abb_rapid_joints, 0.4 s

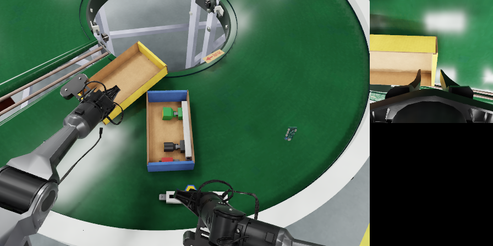R joints 65 76 -49 -28 55 -78, 183 -86 127, 46 7 -88, -30 -92 -24, 51. L joints -22 115 -86 33 48 -85, 470 219 80, 48 26 -84, -68 71 -17, 30. Camera -2 2 850, 48 -6 -88, -2 -100 5
T_ROB_R: MoveAbsJ [65.3,75.7,-49.2,-27.9,55.2,-78.3], vmax, fine, tool0;
T_ROB_R: g_MoveTo 51.2;
T_ROB_L: MoveAbsJ [-21.6,115.4,-85.6,33.0,47.7,-85.3], vmax, fine, tool0;
T_ROB_L: g_MoveTo 30.4;

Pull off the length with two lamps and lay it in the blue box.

T_ROB_R: MoveAbsJ [77.1,82.5,-47.1,-43.6,56.9,-72.3], vmax, fine, tool0;
T_ROB_R: g_MoveTo 50.4;
T_ROB_L: MoveAbsJ [-20.8,116.0,-85.9,35.9,47.7,-84.3], vmax, fine, tool0;
T_ROB_L: g_MoveTo 29.5;
